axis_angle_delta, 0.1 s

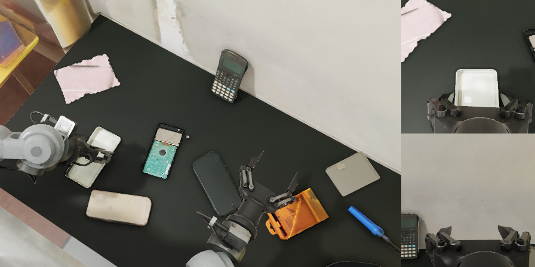R 479 -259 213, 98 -1 -20, -1 -100 -2, 89. L 331 192 14, 42 2 -91, 5 -100 0, 89. Camera 139 -261 1117, 32 20 -93, 53 -85 0

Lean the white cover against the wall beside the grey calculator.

right position: 0.0 0.0 0.0; rotation: -0.23 -0.26 0.94 0.1; gripper: 8.9
left position: 0.1 0.1 -0.5; rotation: 0.40 0.53 -0.75 0.2
